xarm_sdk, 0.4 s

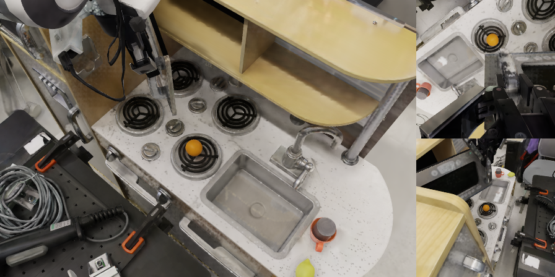R 508 24 368, 16 -11 -98, 51 86 -1, 24. Camera 239 -364 913, 37 34 -87, 68 -74 0
arm.set_servo_cartesian([507.9, 24.1, 367.7, -179.2, 11.1, 149.5])
arm.set_gripper_position(229)

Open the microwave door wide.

arm.set_servo_cartesian([446.3, 77.5, 367.6, -179.9, 12.0, 133.3])
arm.set_gripper_position(0)
